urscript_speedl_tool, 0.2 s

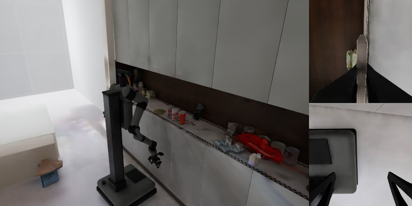R 5 1278 1688, 6 100 5, 66 0 -75, 89. L -248 842 2280, 93 1 37, 0 100 0, 12. Base. Camera 849, 0 34 94, 100 0 0

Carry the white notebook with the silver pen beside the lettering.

speedl(in_tool([0.000, 0.000, 0.000, 0.00, 0.00, 0.00]), a=5) # right
rq_move(2) # right
speedl(in_tool([0.000, -0.022, 0.001, 0.00, 0.00, 0.00]), a=5) # left
rq_move(255) # left
set_base([0.000, 0.000, 0.00])
